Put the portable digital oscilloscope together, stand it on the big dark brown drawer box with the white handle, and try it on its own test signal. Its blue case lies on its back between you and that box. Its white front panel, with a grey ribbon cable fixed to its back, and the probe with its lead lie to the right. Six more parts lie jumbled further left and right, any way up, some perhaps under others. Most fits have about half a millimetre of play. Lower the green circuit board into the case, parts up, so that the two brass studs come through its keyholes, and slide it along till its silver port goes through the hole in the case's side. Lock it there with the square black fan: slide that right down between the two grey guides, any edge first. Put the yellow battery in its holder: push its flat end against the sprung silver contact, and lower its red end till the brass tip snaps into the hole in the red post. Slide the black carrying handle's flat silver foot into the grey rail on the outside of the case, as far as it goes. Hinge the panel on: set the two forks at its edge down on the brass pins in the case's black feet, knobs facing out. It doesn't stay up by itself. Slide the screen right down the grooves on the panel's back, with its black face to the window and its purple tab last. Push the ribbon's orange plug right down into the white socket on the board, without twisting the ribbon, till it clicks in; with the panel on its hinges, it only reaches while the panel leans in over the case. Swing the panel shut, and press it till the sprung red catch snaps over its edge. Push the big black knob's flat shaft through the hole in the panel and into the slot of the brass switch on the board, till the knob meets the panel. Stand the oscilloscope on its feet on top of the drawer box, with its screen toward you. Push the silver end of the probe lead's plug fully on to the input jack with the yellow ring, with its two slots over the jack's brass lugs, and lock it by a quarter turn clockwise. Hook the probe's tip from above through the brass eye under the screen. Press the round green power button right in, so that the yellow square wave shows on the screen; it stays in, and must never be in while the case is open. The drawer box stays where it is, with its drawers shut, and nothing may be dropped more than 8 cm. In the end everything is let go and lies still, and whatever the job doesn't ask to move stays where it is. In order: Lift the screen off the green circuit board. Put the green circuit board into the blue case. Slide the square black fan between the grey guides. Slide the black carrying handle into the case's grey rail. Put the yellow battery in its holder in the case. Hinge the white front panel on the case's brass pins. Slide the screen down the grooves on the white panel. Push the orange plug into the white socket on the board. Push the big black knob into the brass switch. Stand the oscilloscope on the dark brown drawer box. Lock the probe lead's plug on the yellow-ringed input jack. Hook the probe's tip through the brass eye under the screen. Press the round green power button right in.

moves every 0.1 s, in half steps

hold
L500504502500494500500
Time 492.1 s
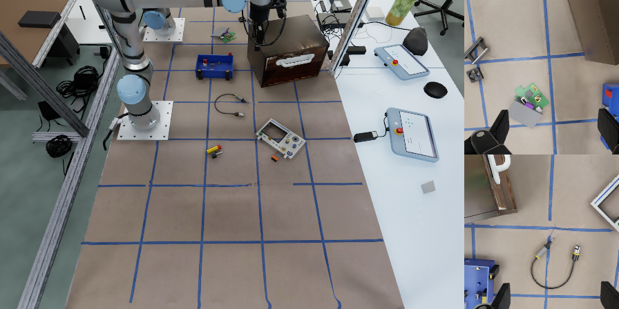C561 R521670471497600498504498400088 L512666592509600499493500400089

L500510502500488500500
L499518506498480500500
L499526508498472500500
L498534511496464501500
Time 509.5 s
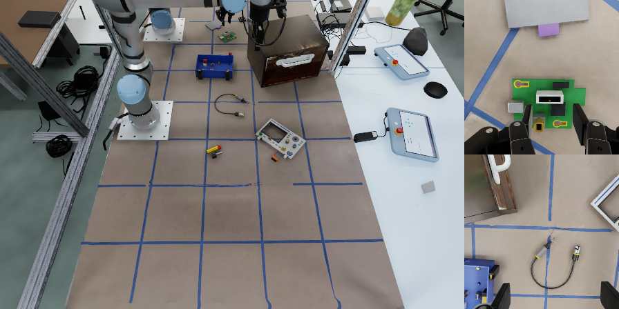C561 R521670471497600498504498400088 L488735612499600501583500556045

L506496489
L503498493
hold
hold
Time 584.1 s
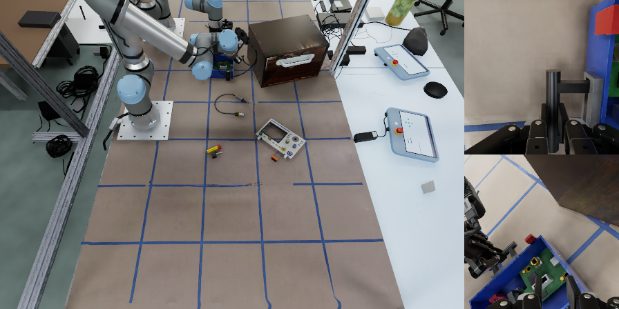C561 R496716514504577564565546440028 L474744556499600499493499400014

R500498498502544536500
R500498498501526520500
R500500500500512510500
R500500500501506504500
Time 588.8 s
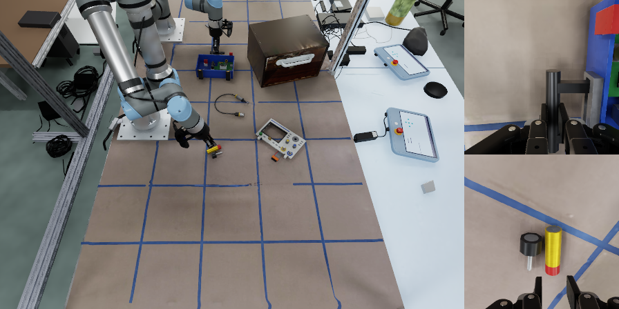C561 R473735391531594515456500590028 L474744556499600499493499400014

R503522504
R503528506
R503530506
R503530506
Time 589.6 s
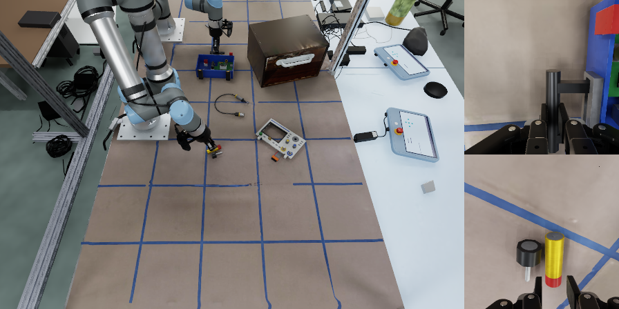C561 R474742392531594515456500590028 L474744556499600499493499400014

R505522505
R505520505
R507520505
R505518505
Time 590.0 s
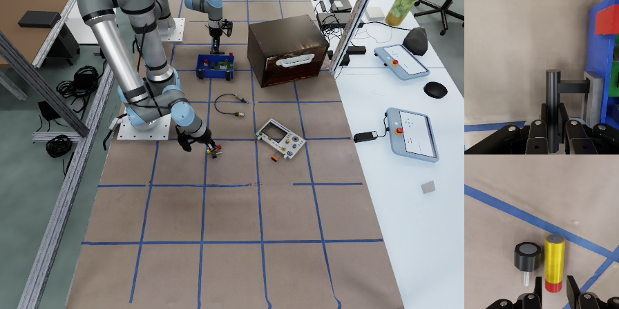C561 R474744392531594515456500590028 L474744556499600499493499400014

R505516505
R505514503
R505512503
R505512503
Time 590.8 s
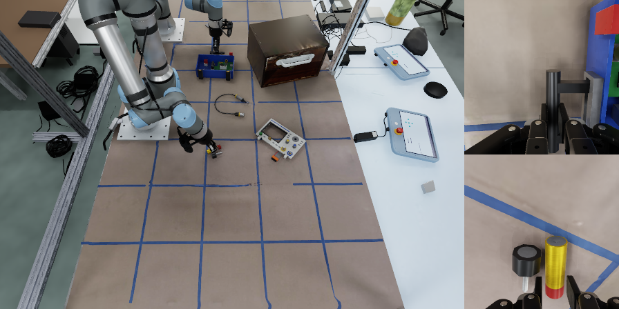C561 R475747392531594515456500590028 L474744556499600499493499400014

R503510504
R503510504
R503508504
R503508504
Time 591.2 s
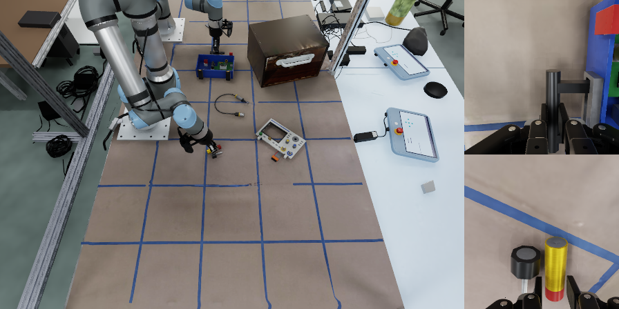C561 R476748393531594515456500590028 L474744556499600499493499400014

R503508504
R503508504
R503508504
R503508504
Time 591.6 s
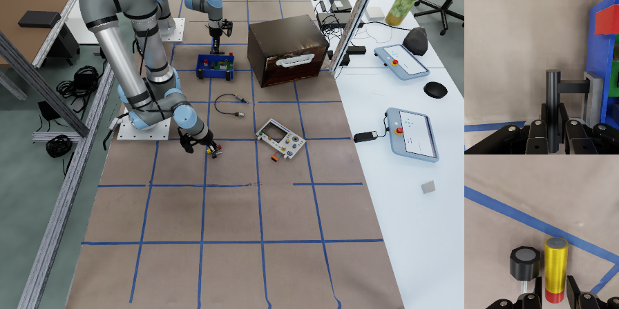C561 R476749393531594515456500590028 L474744556499600499493499400014

R505508503
R505508503
R505508503
R503510504
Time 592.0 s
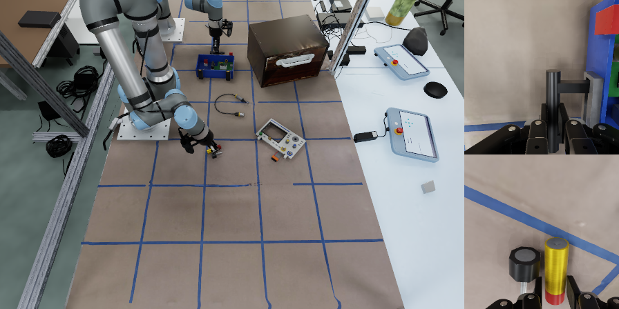C561 R476749393531594515456500590028 L474744556499600499493499400014

R503508504
R503508504
R502506502
R500504502
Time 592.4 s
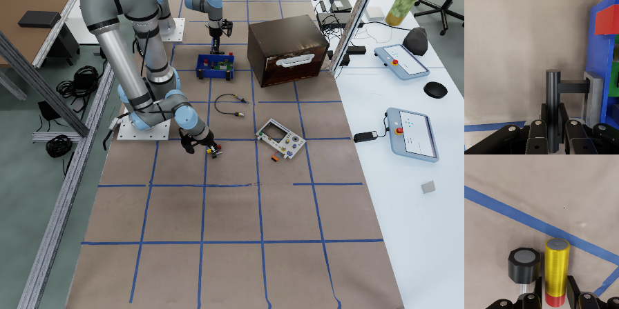C561 R476750393531594515456500590028 L474744556499600499493499400014

hold
hold
hold
R500500502502502500472
R500500502500502500472
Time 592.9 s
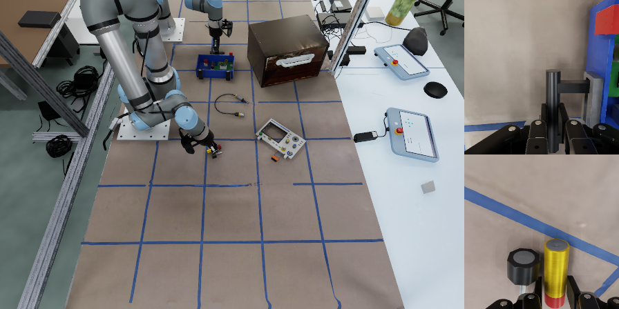C561 R476750393531594515456500590028 L474744556499600499493499400014

R500500502500502500472
hold
R502478500500500500478
R502456500500500500478
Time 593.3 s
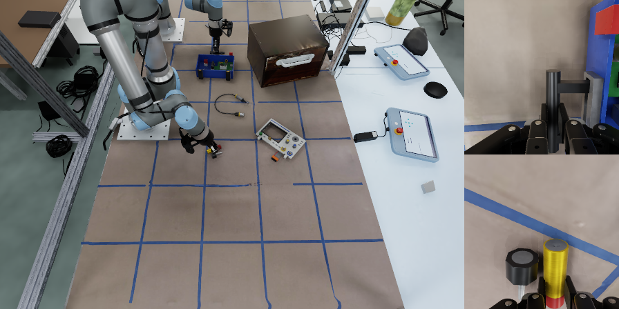C561 R476750394531594515456500590022 L474744556499600499493499400014

R497418521500500500478
R496386539
R496402537
R497426531
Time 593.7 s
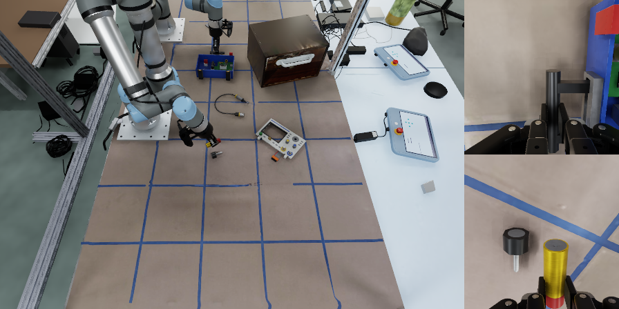C561 R476740397531594515457500590022 L474744556499600499493499400014

R497456519
R499476508
R498488502
R500494500
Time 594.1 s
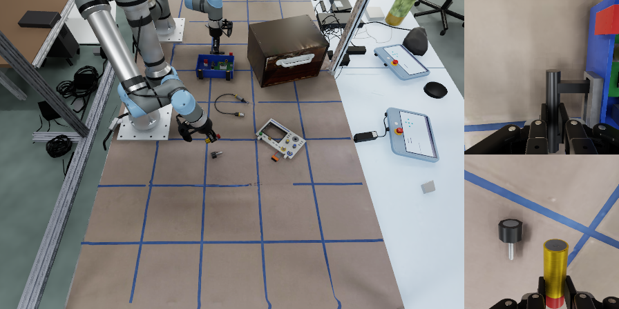C561 R476736399531594515457500590022 L474744556499600499493499400014

R500496498
hold
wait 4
R505502505500498500490
R516500522500494498490
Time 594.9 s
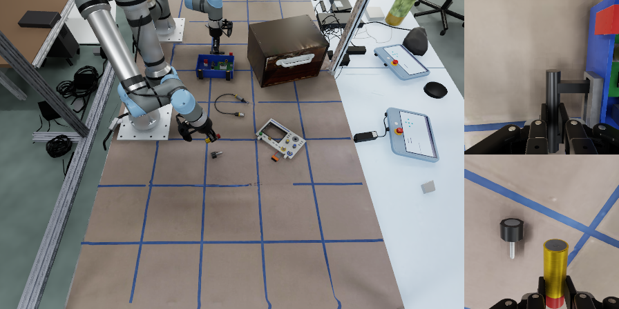C561 R476735399531594515456500590022 L474744556499600499493499400014

R532500550501486496490
R552496587501478494490
R569494627503470491490
R580492670504462489490
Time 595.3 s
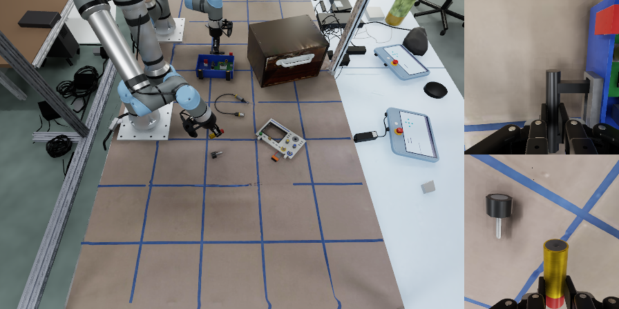C561 R481735407531593518449501586022 L474744556499600499493499400014

R584488709506454489490
R578486749508448487490
R556488702507458491490
R542486728509454491490
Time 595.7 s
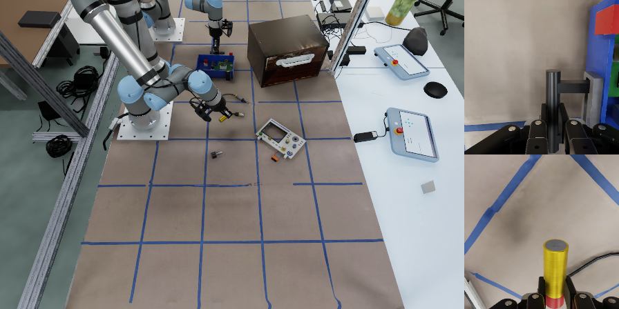C561 R491734433532591526433502575022 L474744556499600499493499400014

R524484753511450490490
R513488707509458493490
R496486740511452490490
R471484764513448492490
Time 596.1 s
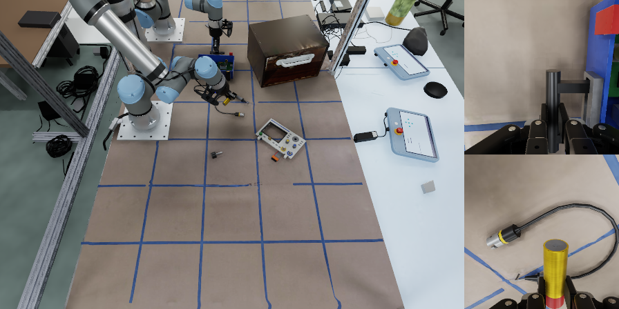C561 R493732460529589535420502561022 L474744556499600499493499400014

R471486713511458492490
R447482739513452494490
R421480752515450494490
R431484701512460496490
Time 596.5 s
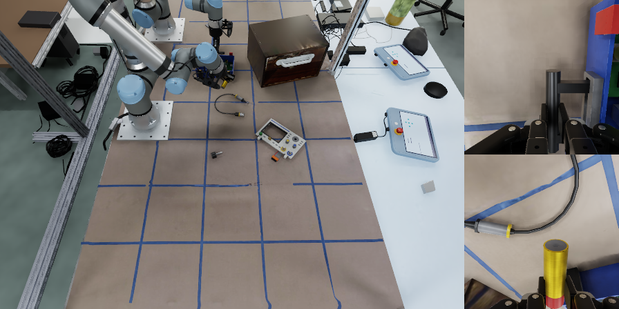C561 R488730488524586545410502544022 L474744556499600499493499400014

R407482715514456498490
R386482715514454498490
R365480718514452500490
R387484670512462500490
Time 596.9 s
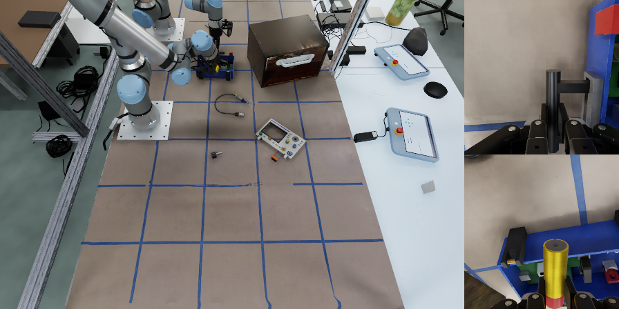C561 R476728514516583553404501526022 L474744556499600499493499400014

R383484656512464500490
R388486633510468500490
R395488616510470500490
R413490591506476501490
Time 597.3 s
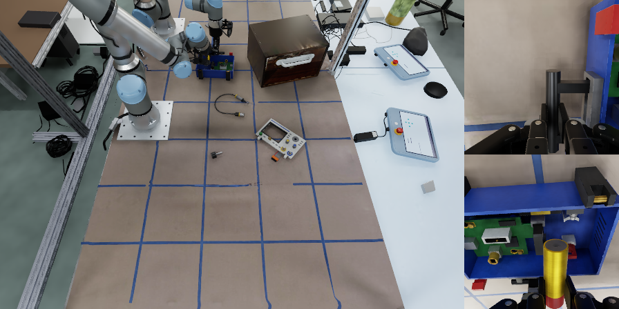C561 R463726531508581558401501513022 L474744556499600499493499400014

R439494560504484501490
R463496536502490502490
R481498519
R489498510
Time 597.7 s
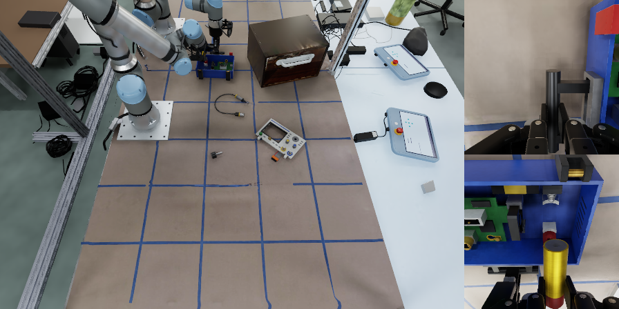C561 R457726536505580560400500507022 L474744556499600499493499400014

R495498505
R496500503
hold
hold
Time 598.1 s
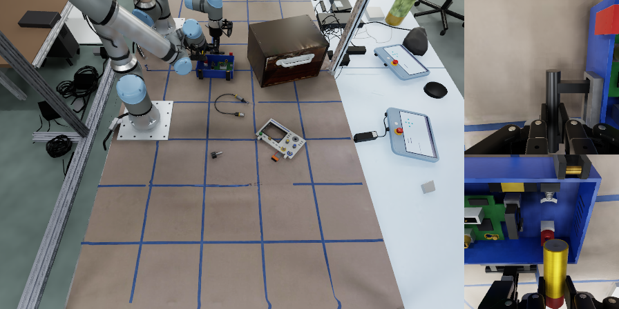C561 R456726537504580560400500507022 L474744556499600499493499400014

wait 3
R500506500
R502512500
R502516500
R502520500
R502524500
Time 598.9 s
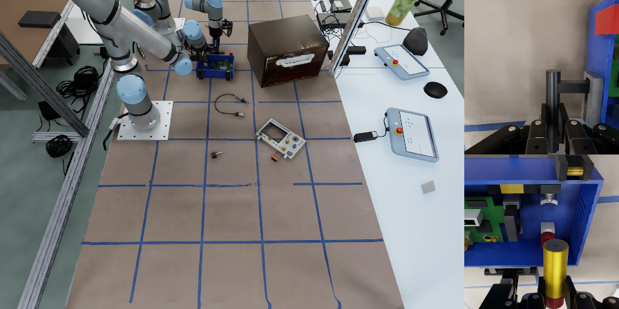C561 R457727537504580560400500507022 L474744556499600499493499400014

R502524498
R502526498
R502524498
R502524498502502498490
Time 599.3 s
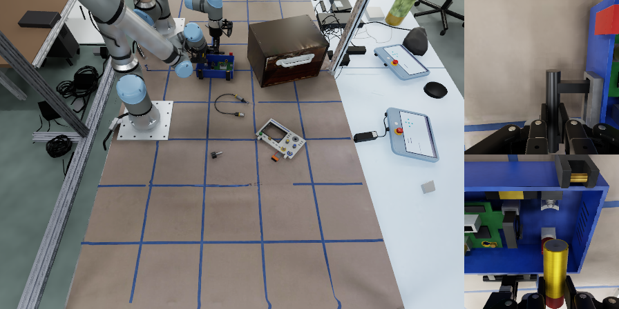C561 R457730537504580560400500507022 L474744556499600499493499400014

R502524500
R502524500
R502526500
R502526500
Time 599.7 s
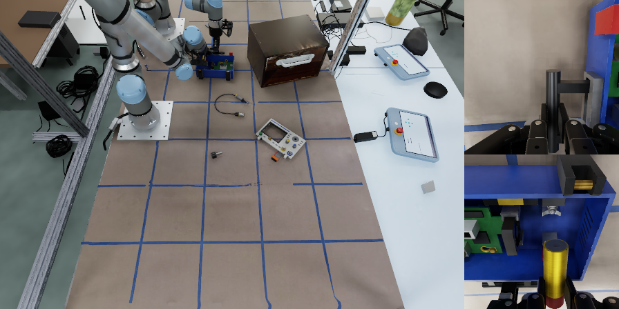C561 R457733537505580560400500507022 L474744556499600499493499400014

R502526498
R502524498
R502524498
R502524498
